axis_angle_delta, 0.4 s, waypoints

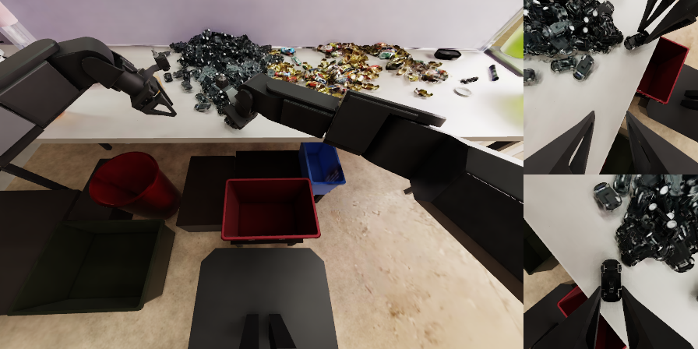R 633 102 28, 31 39 -87, 78 -63 -1, 29. L 628 289 85, 22 -44 -87, -89 -45 0, 45. Base. Camera 217 27 424, 49 -2 -87, 0 -100 2

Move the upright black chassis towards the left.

right position: 0.1 0.0 -0.7; rotation: -0.96 0.21 0.16 0.7; gripper: 2.6
left position: 0.0 0.0 -0.1; rotation: 0.52 0.82 -0.24 0.9; gripper: 4.5
